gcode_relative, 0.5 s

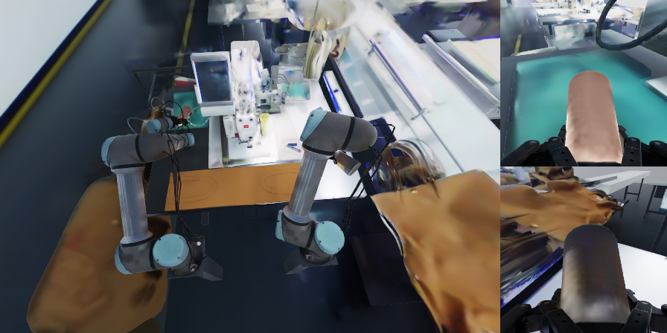R 450 -547 43, -70 -43 -57, -53 85 0, 78. L 881 398 28, 75 -30 -59, -37 -93 0, 62. Camera -171 -9 1056, 52 -1 -85, -7 -100 -3

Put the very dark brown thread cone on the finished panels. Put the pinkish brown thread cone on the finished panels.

T1 G91 G1 X-5.4 Y121.1 Z54.6 A-3.3 B-21.3 C-7.6 S37.6
T2 G91 G1 X-66.3 Y-7.6 Z53.9 A-11.3 B6.4 C-0.4 S21.7
